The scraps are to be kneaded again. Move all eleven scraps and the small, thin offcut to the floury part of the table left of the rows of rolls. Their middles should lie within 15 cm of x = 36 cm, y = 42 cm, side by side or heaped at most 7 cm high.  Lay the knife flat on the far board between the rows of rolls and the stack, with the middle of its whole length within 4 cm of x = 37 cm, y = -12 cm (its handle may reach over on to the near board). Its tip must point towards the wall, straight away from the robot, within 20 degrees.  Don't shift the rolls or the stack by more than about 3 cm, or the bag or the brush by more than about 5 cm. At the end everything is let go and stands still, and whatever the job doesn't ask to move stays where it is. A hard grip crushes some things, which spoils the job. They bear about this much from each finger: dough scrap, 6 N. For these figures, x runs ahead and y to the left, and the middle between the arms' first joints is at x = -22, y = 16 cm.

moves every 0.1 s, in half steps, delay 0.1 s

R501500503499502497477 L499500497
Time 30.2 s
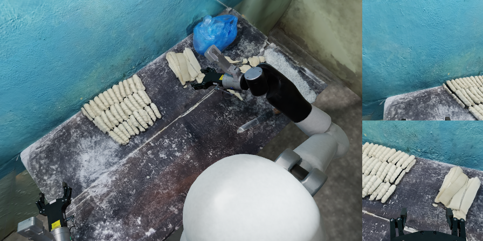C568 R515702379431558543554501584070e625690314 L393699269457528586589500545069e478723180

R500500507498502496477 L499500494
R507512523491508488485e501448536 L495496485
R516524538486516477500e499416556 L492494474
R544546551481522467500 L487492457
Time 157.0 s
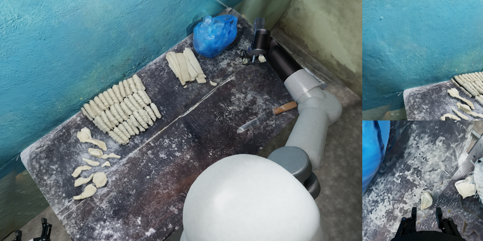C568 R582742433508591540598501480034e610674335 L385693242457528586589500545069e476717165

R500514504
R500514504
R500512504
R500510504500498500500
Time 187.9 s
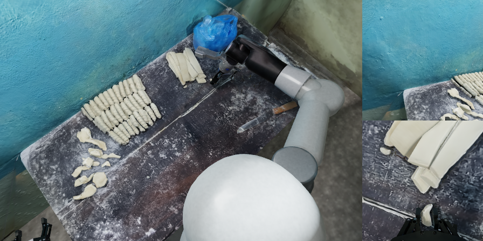C568 R538746402476596511547501588020e606666339 L385693242457528586589500545069e476717165

R502476504e504480500
R503488502e504484500
R503490507
R502496504
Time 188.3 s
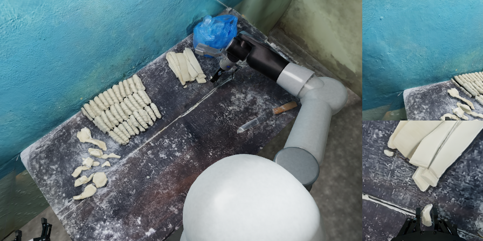C568 R537742402475596512547501588020e607663339 L385693242457528586589500545069e476717165

R502498504
R502498504
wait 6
R498490499
R498482496
R479460480502492504500
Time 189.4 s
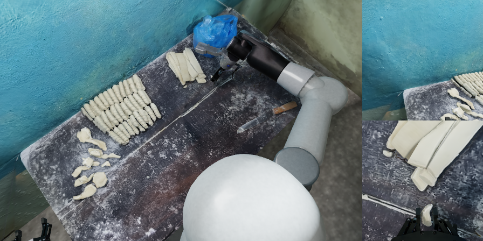C568 R538741403476596512547501588020e607663339 L385693242457528586589500545069e476717165

R462442467503486507500
R435452446505476510500
R416472427506468513500
R405490411503464514500
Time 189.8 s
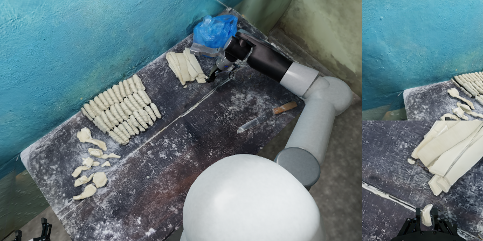C568 R528732394469594512535500594020e609661338 L385693242457528586589500545069e476717165

R402498407502462515500
R397502401502460515500
R395502400500460514500
R393502399499460516500
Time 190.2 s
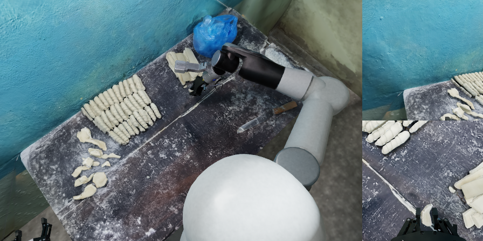C568 R508731376457590504509500600020e607662339 L385693242457528586589500545069e476717165

R396502398498460518500
R399504397495460516500
R399504397496460514500
R396504398496460514500
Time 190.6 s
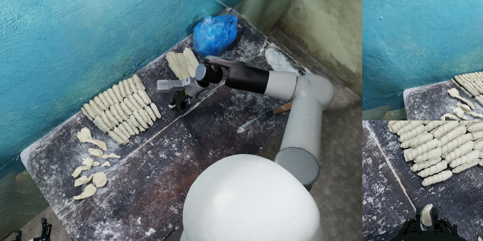C568 R487730357447584490481500598020e597665342 L385693242457528586589500545069e476717165

R397504396493462515500
R398504399494468510500
R399504397495472509500e407540501
R395500395496482507500e404544495
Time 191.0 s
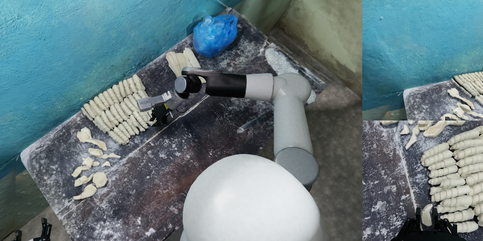C568 R466731338444578474458499591020e581670345 L385693242457528586589500545069e476717165

R396500394493490503500
R396500394497494501500
R395498395
R396498391
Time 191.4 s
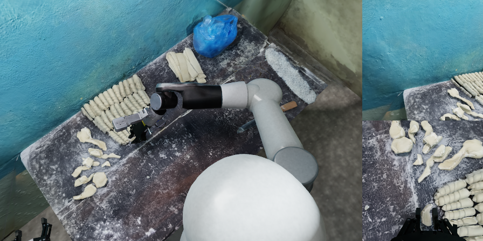C568 R445731319444577470453499588020e561676342 L385693242457528586589500545069e476717165

R398498392
R399498393
R399496393
R407498403
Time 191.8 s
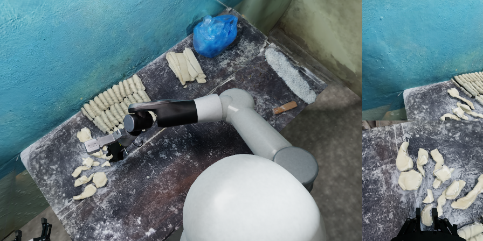C568 R424731299444577470453500588020e540679333 L385693242457528586589500545069e476717165

R418496412
R445514438
R465530457
R485552479
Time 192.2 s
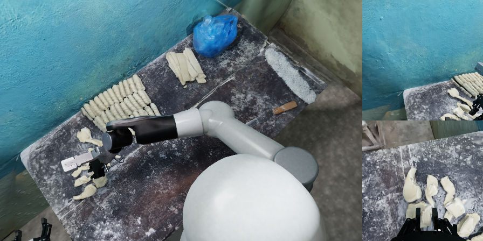C568 R410733286444577469452500588020e525680321 L385693242457528586589500545069e476717165

R495562485
R503548492
R503528492
R500510493500498500508
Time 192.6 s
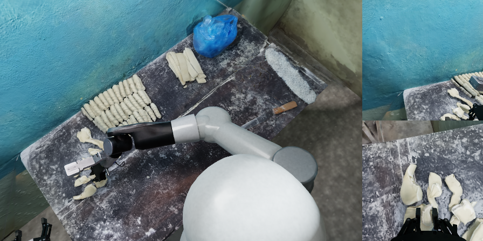C568 R408742284444577469452500588020e523683318 L385693242457528586589500545069e476717165

R500506493498498499508
R500502493497498501506
R500500493
R501500494
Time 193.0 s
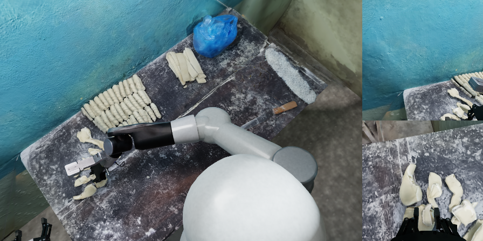C568 R408743284444577469452500588027e523683317 L385693242457528586589500545069e476717165

R501502494
R502502497
hold
hold
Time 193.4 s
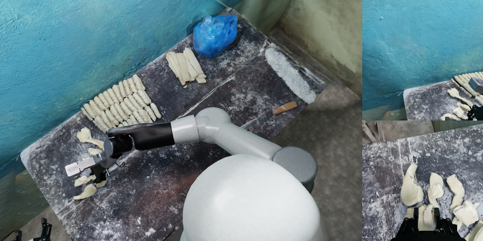C568 R408743284444576468451501587027e523683317 L385693242457528586589500545069e476717165

hold
hold
R500490500500502500525
R500480500500500500525
R503454502500500500516
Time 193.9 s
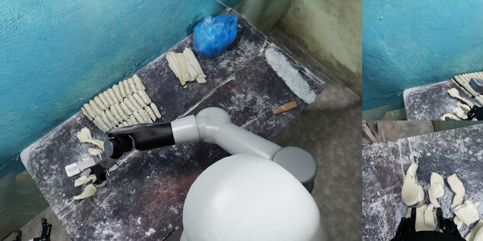C568 R409743283444577468451501587043e524683318 L385693242457528586589500545069e476717165

R507434507
R531446519
R557468530
R592490545
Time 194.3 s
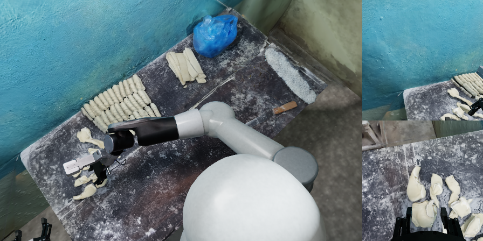C568 R414733285444577468451501587052e528681324 L385693242457528586589500545069e476717165

R614498552
R626504559
R629502558
R630500559e635484548
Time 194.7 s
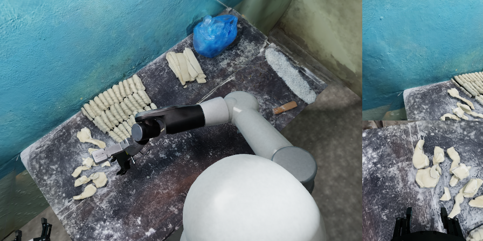C568 R437732294444577468451501587052e550683336 L385693242457528586589500545069e476717165

R632500560e638474539
R633502563
R632504560
R632504560
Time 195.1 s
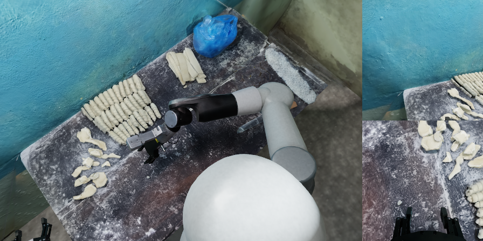C568 R464732306444576468451501587052e578679342 L385693242457528586589500545069e476717165

R632504560
R635504560503504495500
R635504560504504493500
R633502559504504493500
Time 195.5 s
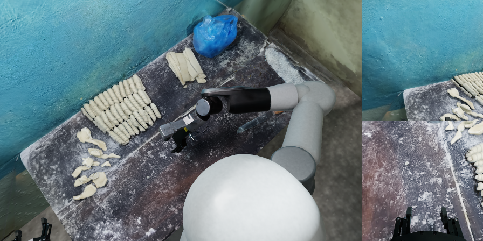C568 R491732317445577468451501587052e605669338 L385693242457528586589500545069e476717165

R633502559505506491500
R633502559505506491500
R633502559505506491500
R634504557505506491500
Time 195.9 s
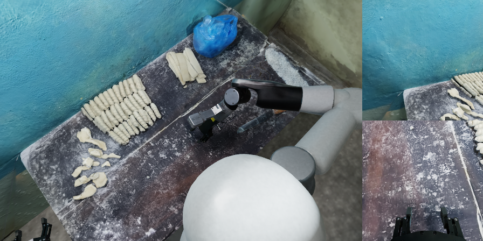C568 R518732328448581472452500588052e625657326 L385693242457528586589500545069e476717165

R634502557504506493500
R636502558503506492500
R636502558504506490500e525434445
R634502557505506491500e514434455
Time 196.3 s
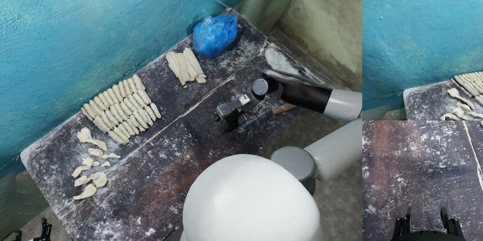C568 R544732338451583475454500589052e636647312 L385693242457528586589500545069e476717165

R639506553502506489500
R638504555504506490500
R635504555505506491500
R633502554504506490500
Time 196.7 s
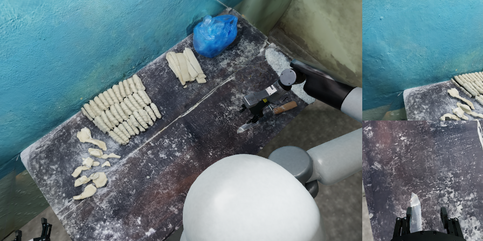C568 R572732349455587478456500590052e638638305 L385693242457528586589500545069e476717165

R633502554504504490500
R633502554503504492500e488482512
R633502552503504492500e485484521
R621512544504504490500
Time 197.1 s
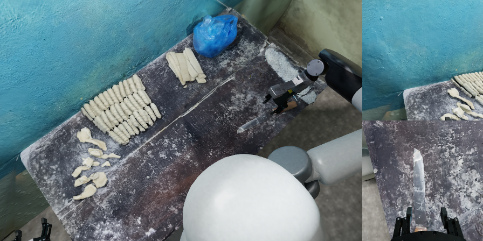C568 R599732360459589481458500591052e637636304 L385693242457528586589500545069e476717165

R604518541501504494500
R569536526
R541552518501502498500e484520537
R515542507e485508528
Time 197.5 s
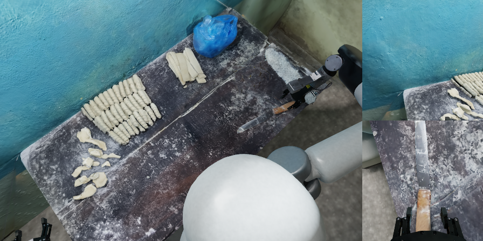C568 R618737368462591484460500592052e636638309 L385693242457528586589500545069e476717165

R508528498
R497512501
R497506501
hold
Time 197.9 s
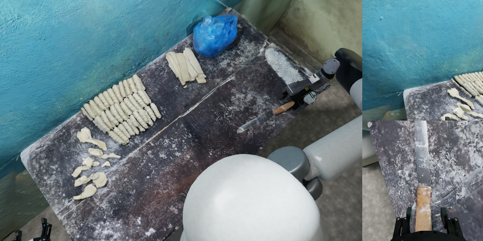C568 R620741368463591483460500592052e634639313 L385693242457528586589500545069e476717165

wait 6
R493512496
R488524493
R484536488
R483540485
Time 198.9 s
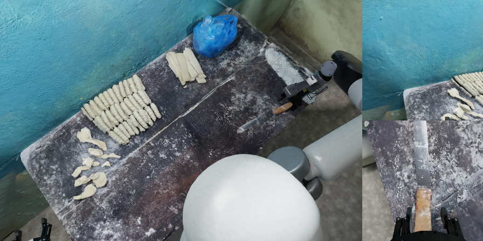C568 R618745367462591484460499592052e634640314 L385693242457528586589500545069e476717165

R485534486
R487528490
R491518495
R496510495
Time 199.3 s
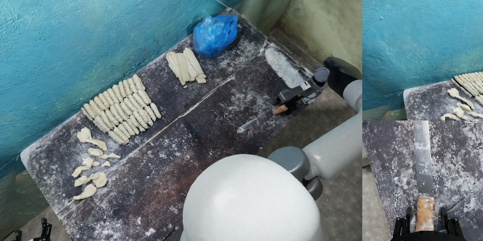C568 R615751365462591484460500592052e633642315 L385693242457528586589500545069e476717165

R498504499500500500460
R498502499498500499460
R498500499498500499461
R498500499500500500468
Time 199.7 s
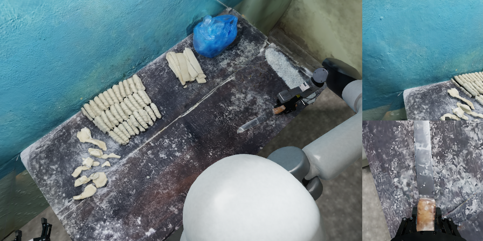C568 R615752365463591483460500592033e633642315 L385693242457528586589500545069e476717165

R498500499500500500468
R498500499500500500468
R500494500
R500488500
R500472500
